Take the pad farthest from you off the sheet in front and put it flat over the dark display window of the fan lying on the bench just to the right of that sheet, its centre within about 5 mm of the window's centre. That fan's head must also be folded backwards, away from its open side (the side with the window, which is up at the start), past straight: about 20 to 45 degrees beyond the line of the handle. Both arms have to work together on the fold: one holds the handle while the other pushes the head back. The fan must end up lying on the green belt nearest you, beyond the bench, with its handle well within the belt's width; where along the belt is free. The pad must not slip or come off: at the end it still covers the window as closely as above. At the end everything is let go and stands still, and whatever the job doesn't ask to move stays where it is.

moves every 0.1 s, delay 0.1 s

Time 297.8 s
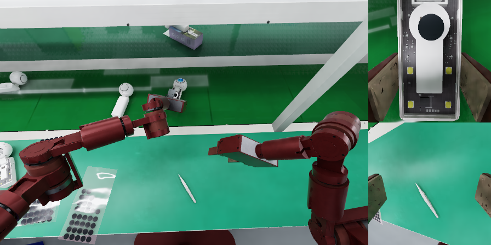C561 R527640293452584523585552488074e588634240 L489667367518577562596500472044e418601280 E500560

L500502500e497496503
L500502500e497496504
L500500500
hold
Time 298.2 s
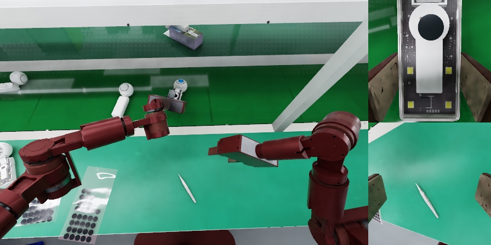C561 R527640293452584523585552488074e588634240 L489668367517577562596501472044e419600281 E500560

hold
hold
L500501500500500500514
L500501500500500500511
L500500500500500500505
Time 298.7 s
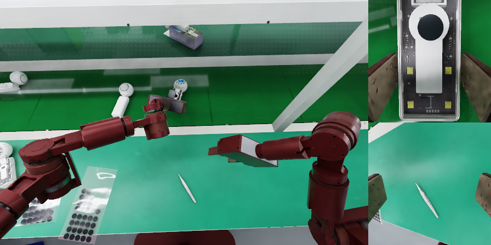C561 R527640293452584523585552488074e588634240 L489668367518577562596500472056e419600281 E500560

hold
hold
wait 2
L500500500500500500507
L500500500500500500507
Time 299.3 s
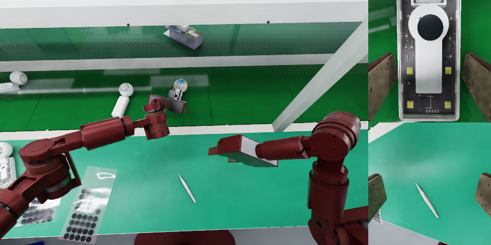C561 R527640293452584523585552488074e588634240 L489668367518577562596500472061e419600281 E500560

hold
hold
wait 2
L498492494
L496484487
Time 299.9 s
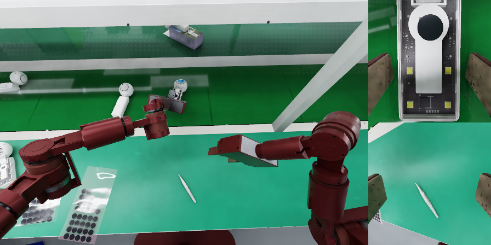C561 R527640293452584523585552488074e588634240 L489667365518577561596500472061e417600281 E500560

L495479485500500500506
L495476484500500500506
L494470482
L493465480
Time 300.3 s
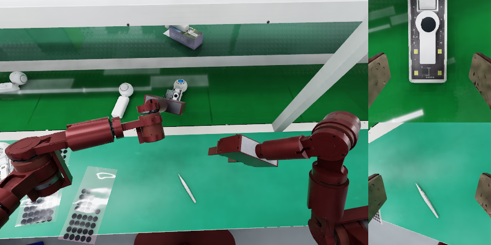C561 R527640293452584523585552488074e588634240 L487656358518577561596500472067e410600283 E500560

L494469483
L495475486
L497488493
L499498499
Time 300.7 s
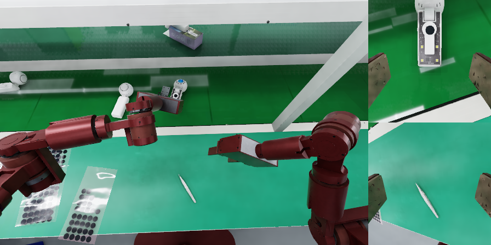C561 R527640293452584523585552488074e588634240 L485645352518577562596500472067e405598284 E500560

hold
hold
hold
hold
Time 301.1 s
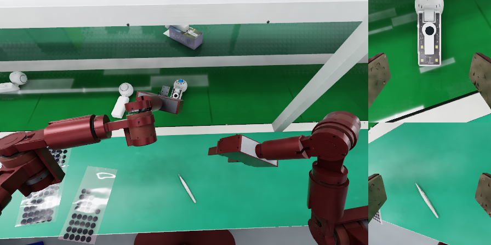C561 R527640293452584523585552488074e588634240 L485645352518577562596500472067e405598284 E500560

hold
hold
hold
hold
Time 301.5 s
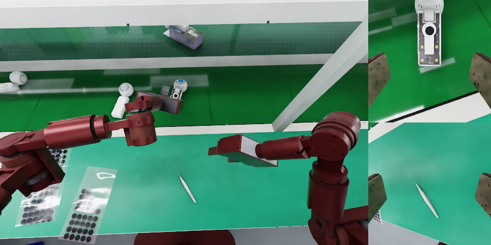C561 R527640293452584523585552488074e588634240 L485645352518577562596500472067e405598284 E500560

hold
hold
hold
hold
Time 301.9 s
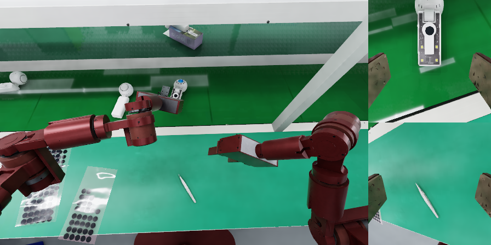C561 R527640293452584523585552488074e588634240 L485645352518577562596500472067e405598284 E500560

done
